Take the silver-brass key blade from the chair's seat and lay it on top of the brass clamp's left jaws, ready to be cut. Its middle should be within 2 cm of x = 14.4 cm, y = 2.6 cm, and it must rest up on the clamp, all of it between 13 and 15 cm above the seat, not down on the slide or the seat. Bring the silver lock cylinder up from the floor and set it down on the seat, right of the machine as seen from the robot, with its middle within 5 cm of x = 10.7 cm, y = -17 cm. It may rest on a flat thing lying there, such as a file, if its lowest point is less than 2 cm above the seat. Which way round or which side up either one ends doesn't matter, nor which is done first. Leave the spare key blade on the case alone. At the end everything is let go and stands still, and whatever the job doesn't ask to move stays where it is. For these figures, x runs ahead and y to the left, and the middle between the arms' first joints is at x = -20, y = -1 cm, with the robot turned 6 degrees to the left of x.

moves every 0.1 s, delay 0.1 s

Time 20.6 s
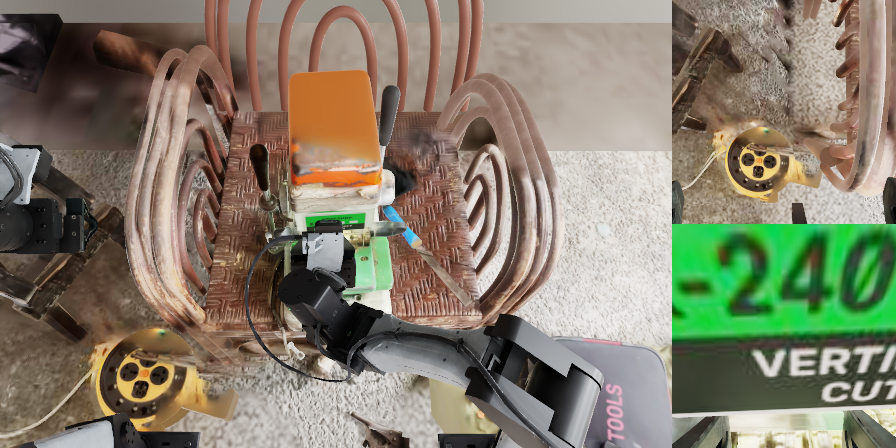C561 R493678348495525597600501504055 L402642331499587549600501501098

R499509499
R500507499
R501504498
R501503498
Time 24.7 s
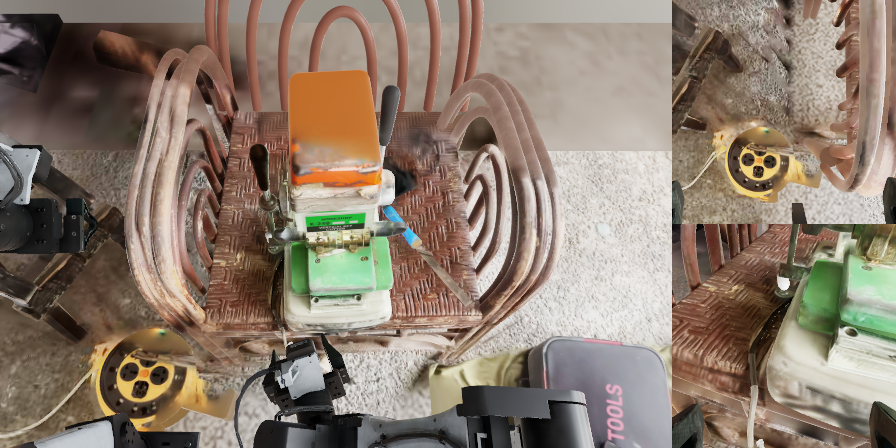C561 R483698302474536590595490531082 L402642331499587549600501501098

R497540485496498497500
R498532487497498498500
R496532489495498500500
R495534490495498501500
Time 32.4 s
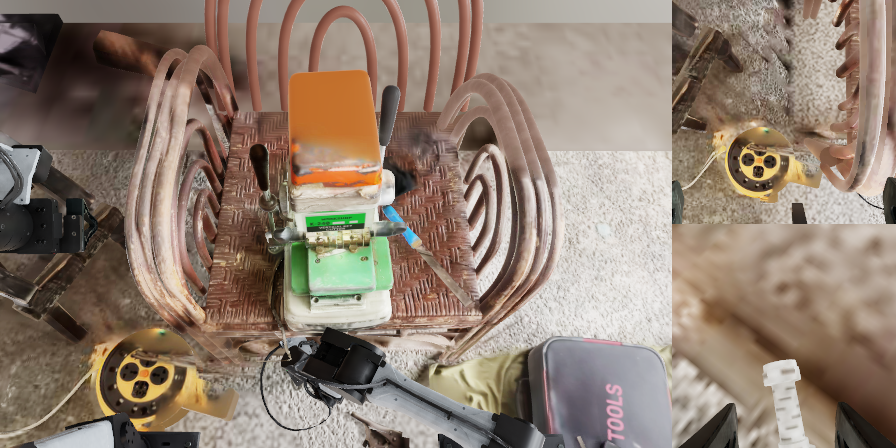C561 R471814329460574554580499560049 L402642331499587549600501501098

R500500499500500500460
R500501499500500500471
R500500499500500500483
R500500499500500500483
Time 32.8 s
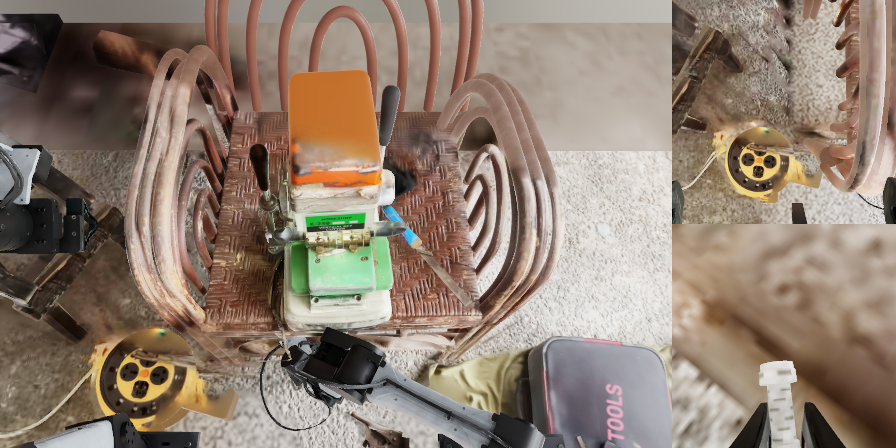C561 R471814329460574554580499560018 L402642331499587549600501501098

R500500499500500500483
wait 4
R502493493
R503486485500500499490
R503478474499501496490
R498471467499501495490
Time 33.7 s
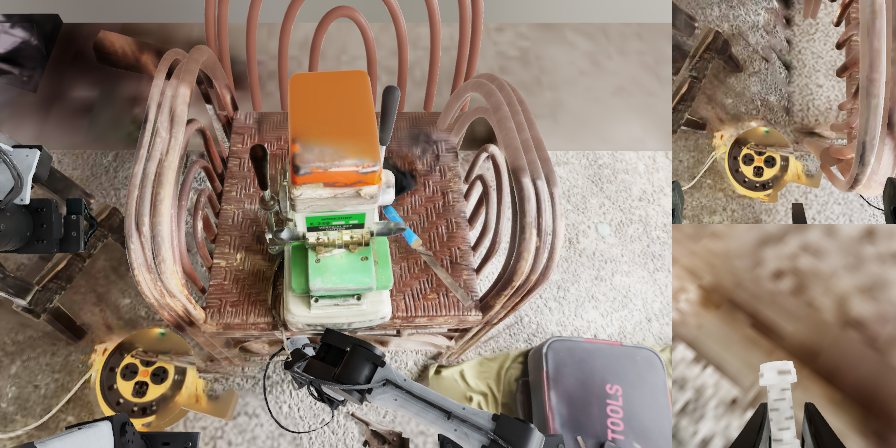C561 R475813324462576552579497561018 L402642331499587549600501501098

R490468471500502497490
R487462476502504498490
R488461478502506497490
R493460475502506496490
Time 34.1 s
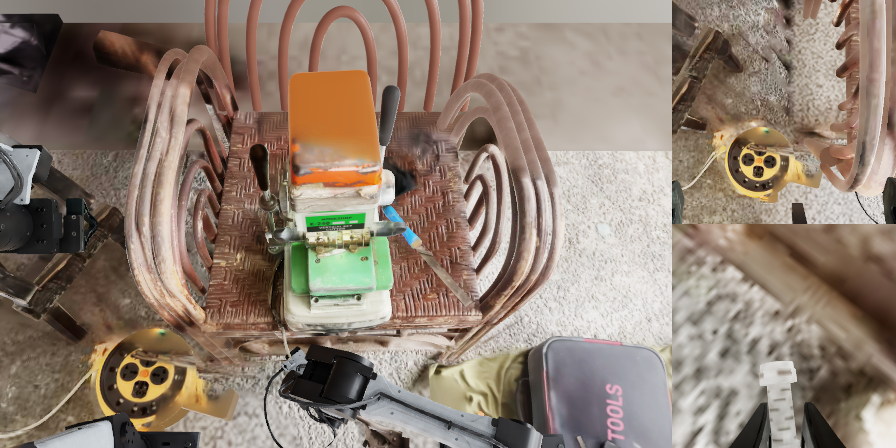C561 R477808311468581549578493563018 L402642331499587549600501501098

R492468484502506497490
R501462479502506496490
R509455473502507494490
R519441470501508493490
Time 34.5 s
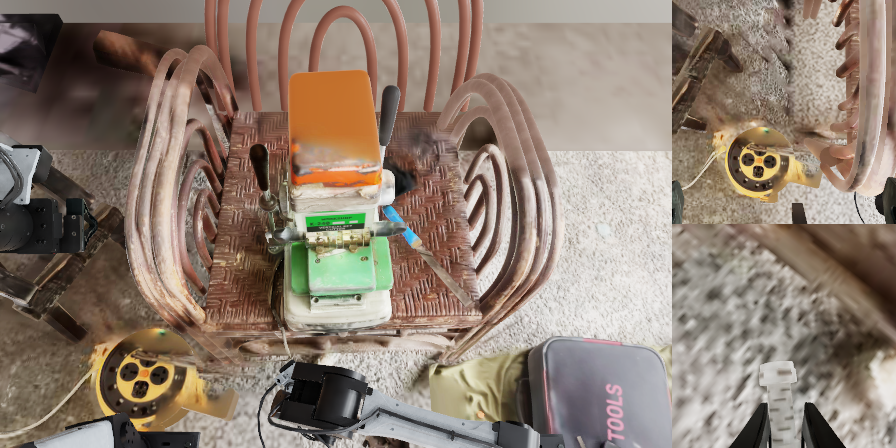C561 R479800301475583549578487561018 L402642331499587549600501501098

R517434470502507495490
R520430479502508498490
R526431486502509498490
R532432491502509498490
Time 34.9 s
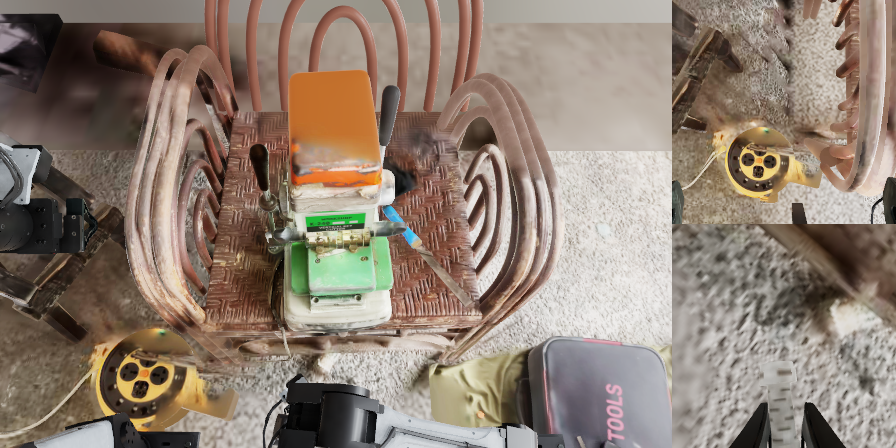C561 R487781291481585548579484559018 L402642331499587549600501501098

R534432493502508498490
R534432496502507498490
R535433498501506499490
R537434501501506499490
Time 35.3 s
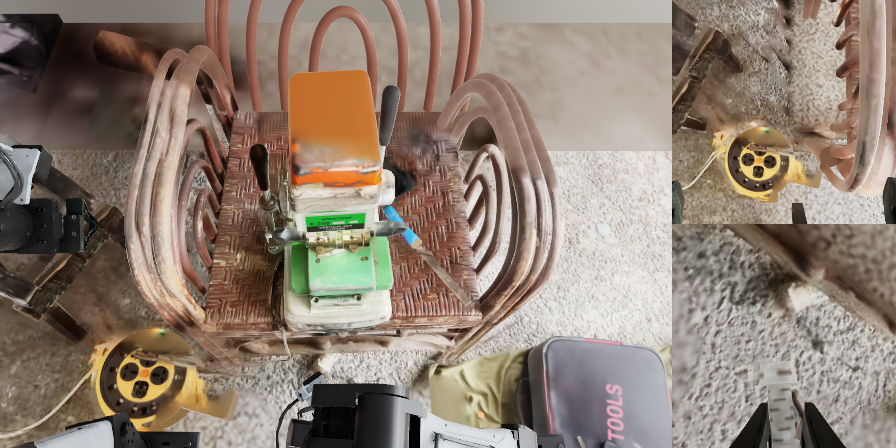C561 R497760289485586548582483555018 L402642331499587549600501501098

R540435502501506498490
R542437504501505498490
R546440507501506497490
R552444508501506497490
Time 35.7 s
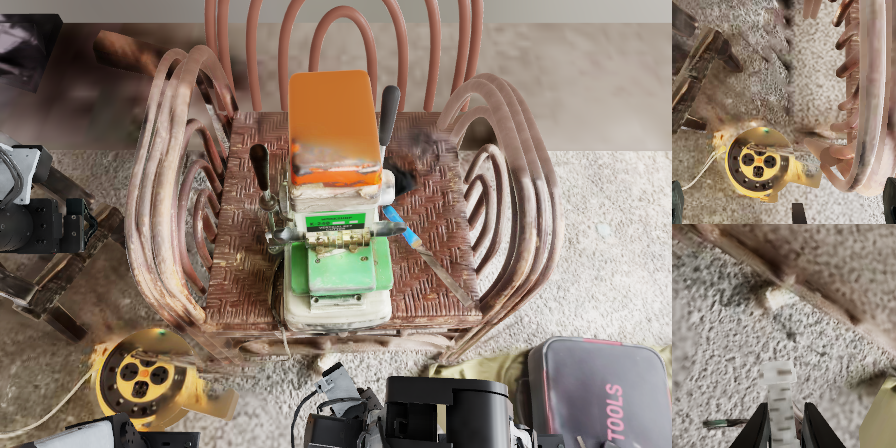C561 R508737290484585549585487551018 L402642331499587549600501501098

R555447508501505496490
R558452510502504496490
R558456511503504496490
R556463514503503496490
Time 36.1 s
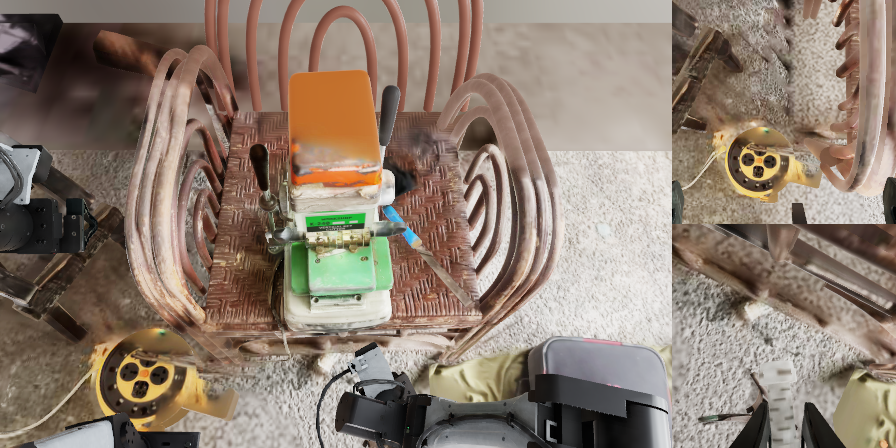C561 R521719295482583553590491544018 L402642331499587549600501501098

R553468515503501496490
R546474518502500497490
R539478519502498497490
R531481521501496498490
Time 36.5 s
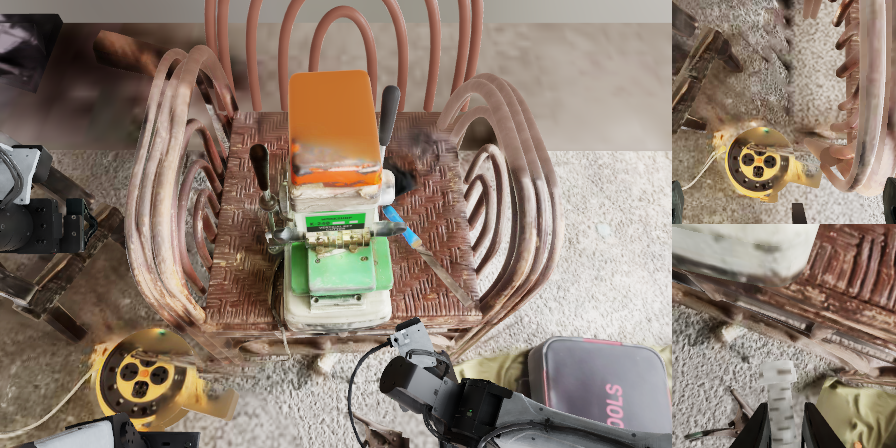C561 R533709303483579558593493537018 L402642331499587549600501501098

R524481524501494500490
R516480528502493503490
R508476533504491506490
R496477527506490507490
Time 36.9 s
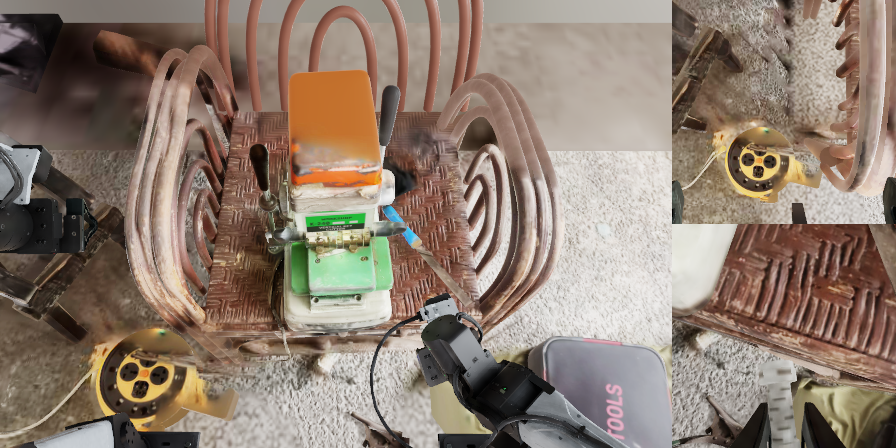C561 R544706313486581557594494533018 L402642331499587549600501501098

R490477532508490508490
R488481536508490508490
R490488543509493508490
R488491546511494508490
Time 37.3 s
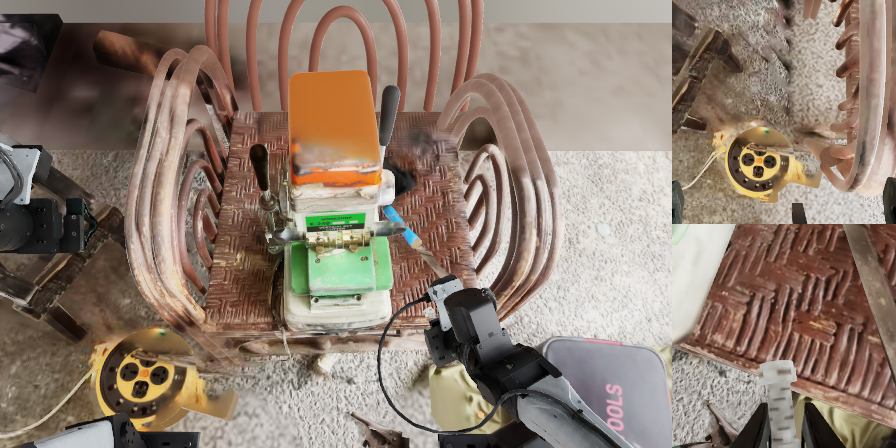C561 R545707319482582555593497536018 L402642331499587549600501501098

R485490539512494507490
R485490533512495507490
R487491527512496506490
R490494523510497505490
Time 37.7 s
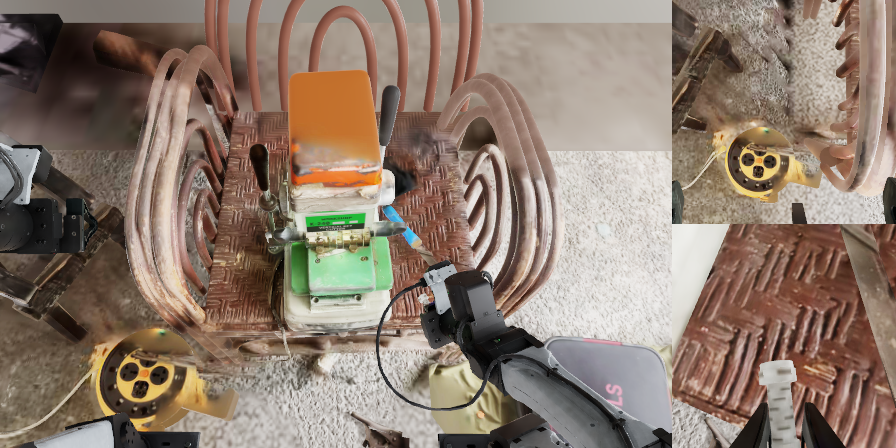C561 R543711326477580556592499539018 L402642331499587549600501501098

R492497518509498504490
R494498513508498503490
R495499510507499503490
R495499509506499503490
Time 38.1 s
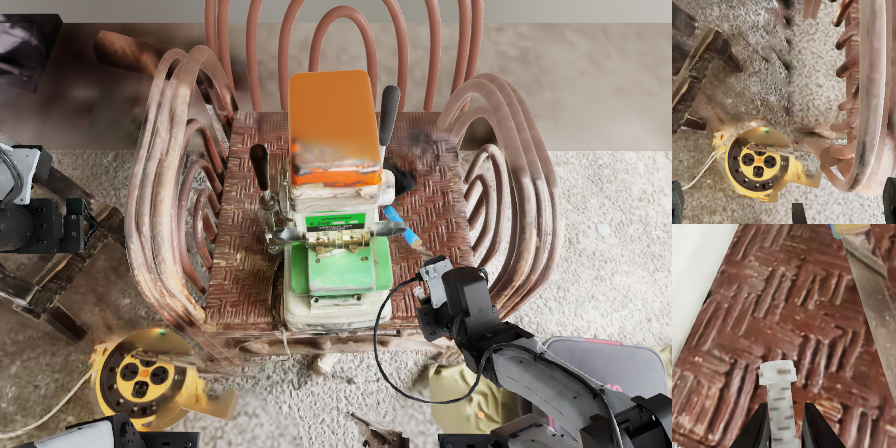C561 R541713329476578558592499540018 L402642331499587549600501501098

R495499509505499503490
R496502507504499502490
R497502504503499502490
R499502500
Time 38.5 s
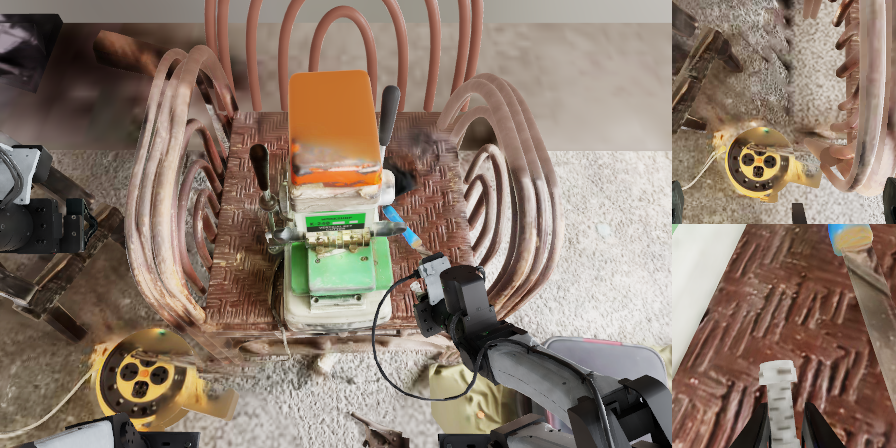C561 R540714333474575561592499540018 L402642331499587549600501501098

R500501497
R500501496
R500501496
R500501496
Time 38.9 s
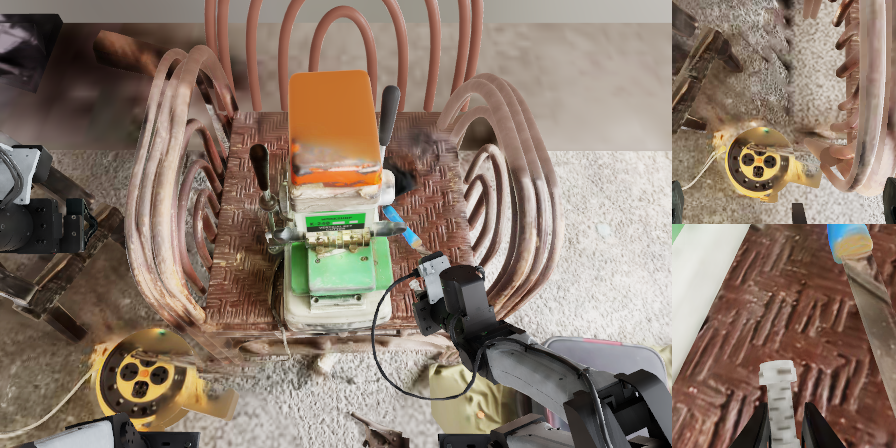C561 R540714333474574562592499540018 L402642331499587549600501501098

R500502496
R500502496
R500502496
R500502497
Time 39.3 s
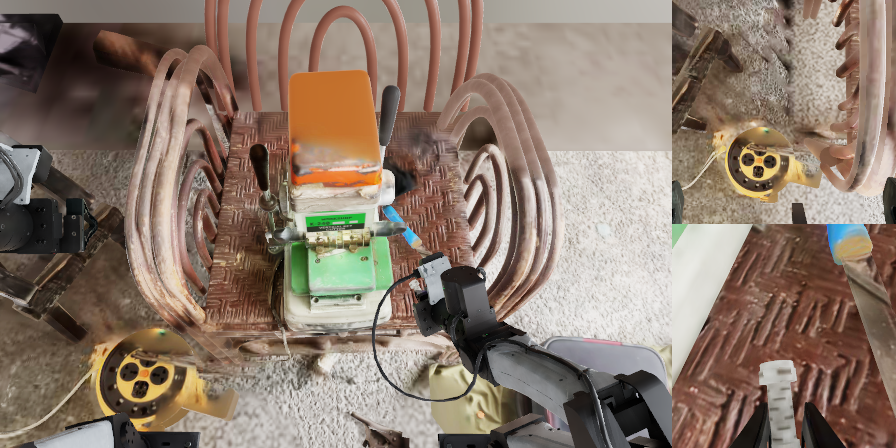C561 R540714333473573563592500540018 L402642331499587549600501501098

R500502497
R501502498
R501502498
R501502498
R501502498
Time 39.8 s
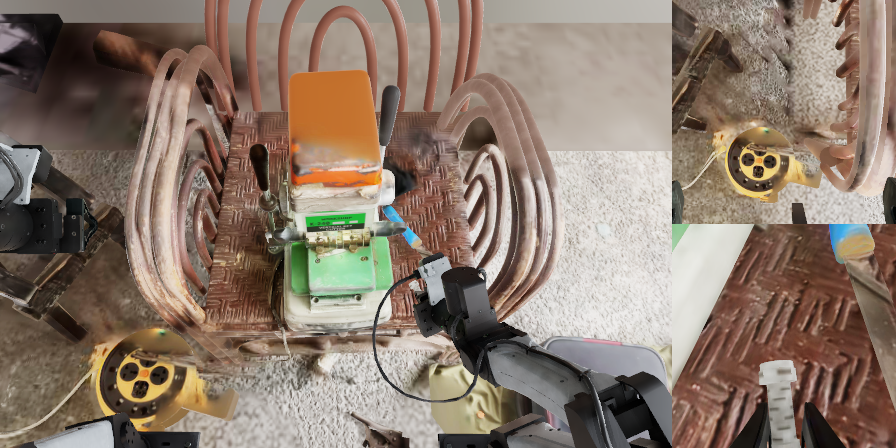C561 R540714332472573562591500541018 L402642331499587549600501501098

R501502498
R501501499
R501502499
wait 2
R500501499499500499523
R500501499499500499523
R500501499499500499520
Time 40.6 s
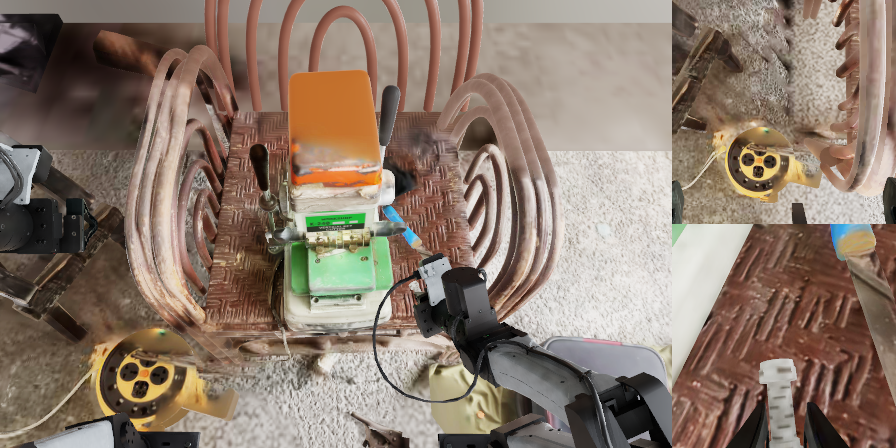C561 R540715331473576559591500541039 L402642331499587549600501501098

R499495506503500500500
R499495506503500501500
R499495506503500501500
R498495505
R498495505
R498495505
R499489503503500501500
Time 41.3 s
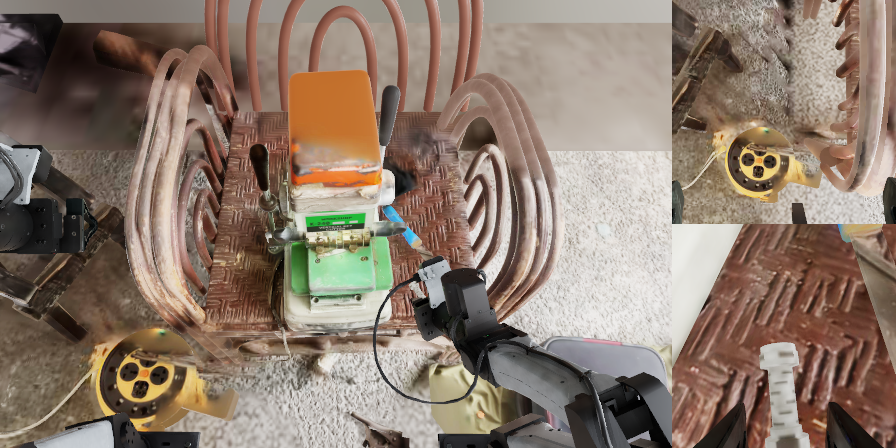C561 R540715331473576560591500541040 L402642331499587549600501501098

R501483500503500502500
R502477496503500501500
R503474494
R503475492
